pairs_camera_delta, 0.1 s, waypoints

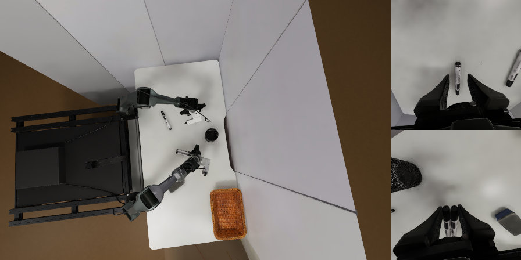R 5 163 1214, 9 -3 100, -19 98 5, 32. L -16 -121 1283, -1 7 100, -94 34 -3, 40. Camera 1320, 0 -14 -99

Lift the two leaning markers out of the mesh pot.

R: position x=-41 y=+43 z=+45 rotation rx=+1.0 ry=-13.6 rz=+11.7 grip=-32 | L: position x=+0 y=+2 z=+0 rotation rx=-0.1 ry=-0.1 rz=-0.5 grip=-1
